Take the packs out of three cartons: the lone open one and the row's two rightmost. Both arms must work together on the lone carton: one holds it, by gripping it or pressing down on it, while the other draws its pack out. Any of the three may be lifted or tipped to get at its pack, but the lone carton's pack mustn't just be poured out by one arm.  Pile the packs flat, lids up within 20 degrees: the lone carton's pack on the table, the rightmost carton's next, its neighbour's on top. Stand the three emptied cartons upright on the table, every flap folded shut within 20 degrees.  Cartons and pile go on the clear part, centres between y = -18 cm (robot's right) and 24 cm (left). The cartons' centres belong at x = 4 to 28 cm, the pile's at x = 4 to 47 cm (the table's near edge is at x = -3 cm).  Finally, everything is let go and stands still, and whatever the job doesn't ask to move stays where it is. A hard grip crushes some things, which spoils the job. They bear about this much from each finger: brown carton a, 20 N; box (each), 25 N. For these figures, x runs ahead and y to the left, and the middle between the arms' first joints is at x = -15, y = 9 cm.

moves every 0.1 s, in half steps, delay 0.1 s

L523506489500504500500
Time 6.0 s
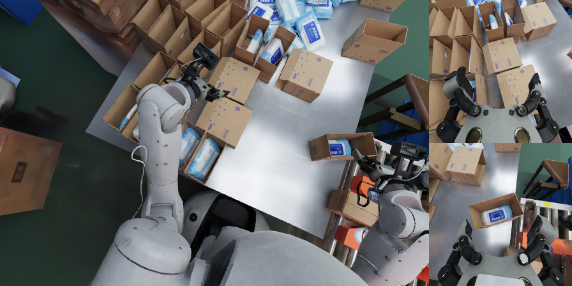C578 R632660277521558579597499475121e592653160 L503652336552557564576503435121e465649226

L549510476500510500500
L587518459501518497500
L611524447501522497500
L622528439498526497500e514502473
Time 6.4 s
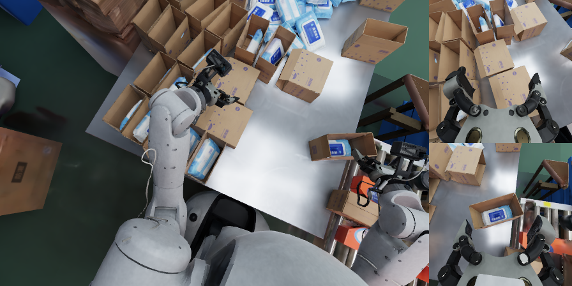C578 R632660277521558579597499475121e592653160 L518655329559556558569502428121e468649223

L620526440500526496500e511502480
L618528441501524497500
L619532438499524498500
L622528439498526497500
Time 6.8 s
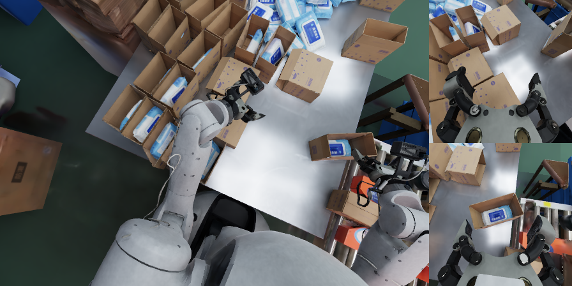C578 R632660277521558579597499475121e592653160 L542660317570554547555502417121e472650220

L620528440498526497500
L619526442501524497500
L618528441501524497500
L612534442500524496500e515500514
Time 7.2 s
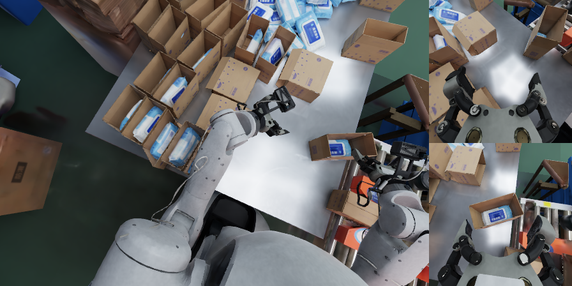C578 R632660277521558579597499475121e592653160 L566665305578552535540501408121e477650220

L602540445500522493500e510500517
L586554450500520493500
L577562453502518492500
L564570456503516489500
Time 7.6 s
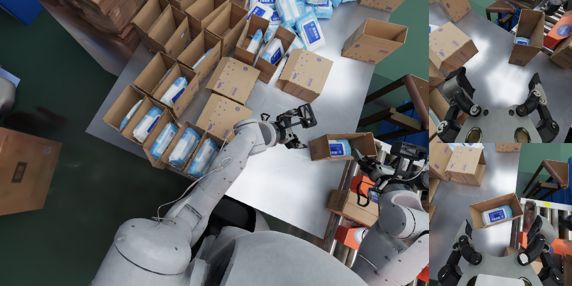C578 R632660277521558579597499475121e592653160 L585675295585546524527500404121e480650222

L557578458502514487500
L545592462502512487500
L539596464502510487500
L533600465502510487500
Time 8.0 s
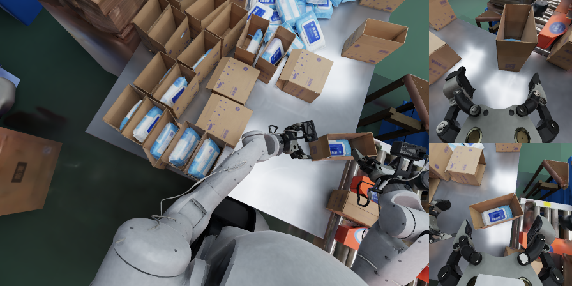C578 R632660277521558579597499475121e592653160 L596691288592535517519499402121e481649226

L534598464504510486500
L518562480501506495500
L506522490
L503496501
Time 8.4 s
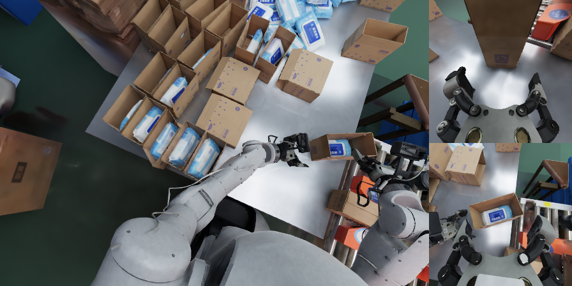C578 R632660277521558579597499475121e592653160 L600703283595529514515500401121e485648232

hold
hold
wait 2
L524506502
L548514502
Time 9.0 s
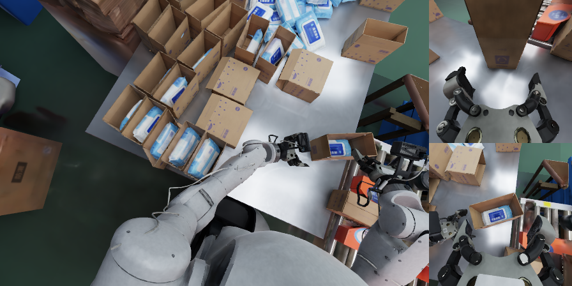C578 R632660277521558579597499475121e592653160 L601703283595529514515499401121e487647233

L555512503
L550510503
L546508503
L546508503
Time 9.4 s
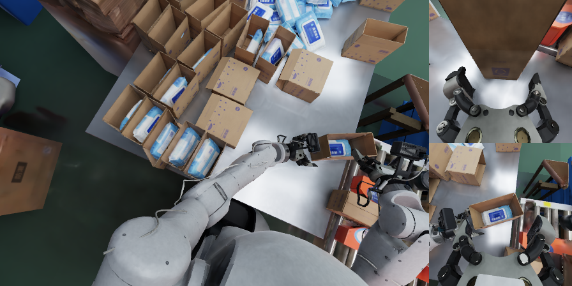C578 R632660277521558579597499475121e592653160 L612705284595529514515499401121e496644238

L527506503
L508502502
hold
hold
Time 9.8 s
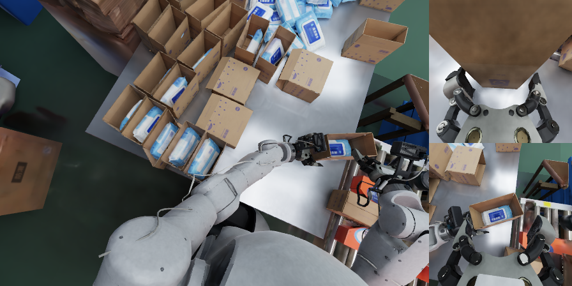C578 R632660277521558579597499475121e592653160 L615706284595529514514500401121e502641240

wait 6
L500500500500500500495
L500500500500500500495
L500500500500500500490
L500500500500500500490
L500500500500500500490
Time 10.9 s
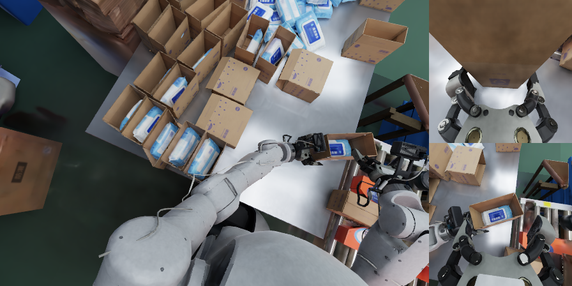C578 R632660277521558579597499475121e592653160 L615706284595529514514500401110e502641241

L500500500500500500490
L500500500500500500490
L501500497500500500490
L501500497500500500490
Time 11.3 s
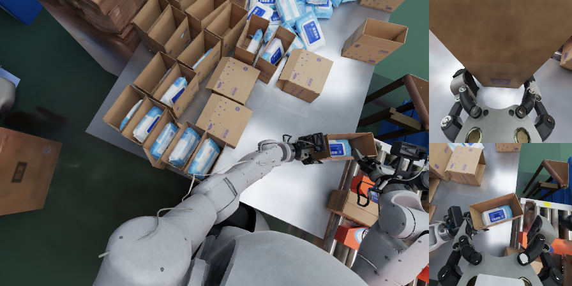C578 R632660277521558579597499475121e592653160 L615706284595529514515500401102e502641241

L501500497500502500495
L501500497500502500495
L501500497500500500495
L500500500500500500505
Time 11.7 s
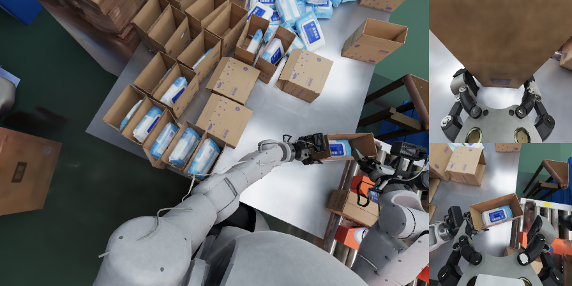C578 R632660277521558579597499475121e592653160 L615706284595529514514500401102e501641240

hold
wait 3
L498484501
L497468502500502504500
L497448506502500503500
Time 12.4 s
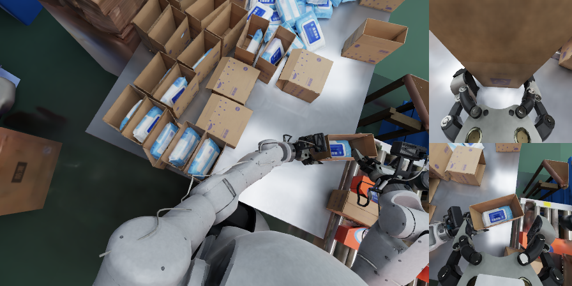C578 R632660277521558579597499475121e592653160 L615705283594532512512500401102e499643239

L497434511502500503500
L496432509502500503500
L497430511504500502500
L500456507e484504500
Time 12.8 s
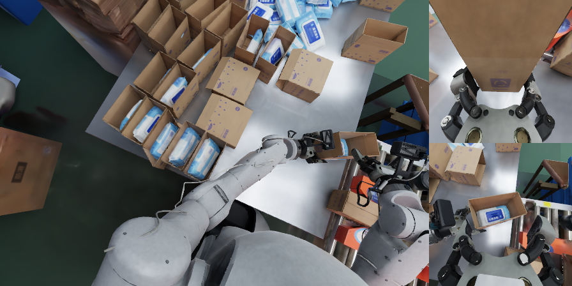C578 R632660277521558579597499475121e592653160 L614693284592537511511503401101e495645235

L501478506e491502508
L499496503
L502494503
L502494503
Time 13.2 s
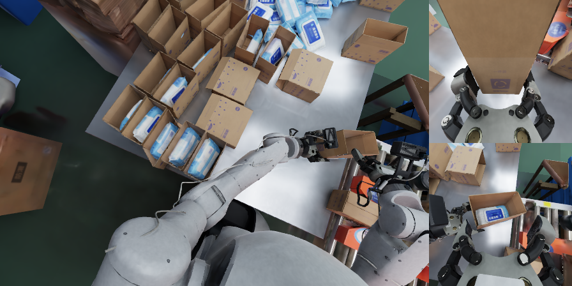C578 R632660277521558579597499475121e592653160 L614691285593536512511503401100e493646235

L502494503
L501496502
L501496502
L501496502
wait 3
R497492495501496518500 L482490506499502505490
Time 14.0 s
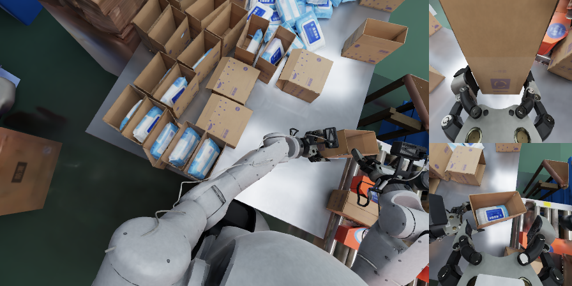C578 R632660277521558579597499475121e593653161 L614691285593536512512503401100e492646235

R492482491501492537500 L463478512500504512490
R502474487501492541500 L437464523500506521490
R503472489503492540500 L419454528501508525490
R501476490503494540500e544492509 L406452538502508524490
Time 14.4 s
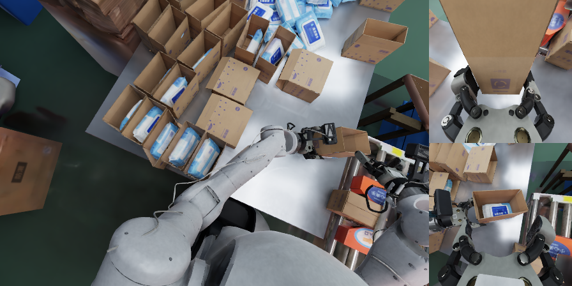C578 R628656274497561579595528483121e596653165 L602685288586550507506503400099e487647236

R498480492501492541500e555490498 L401460541503510526490
R494490490500490539500 L401468541504514528490e446490559
R485494495500492539500 L404468542505516529490e440482579
R470502501499492542495e522494494 L406472541511522535490
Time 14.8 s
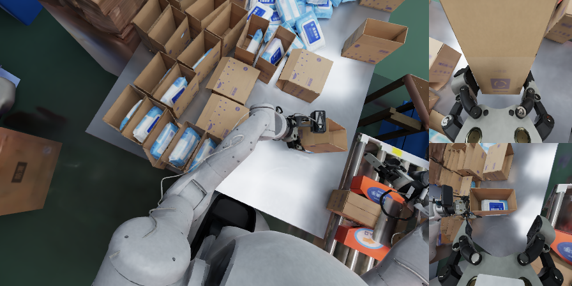C578 R624653273473555579582556489121e602652166 L580679295574567499495504400099e479645244

R459506505502492543495e523494484 L414472536513526534490
R454522504498490540492 L422470536514526536490e459450593
R442526508497490543495 L421474539513528539490e454436601
R431528512500490544492e492502493 L431472533516528539490
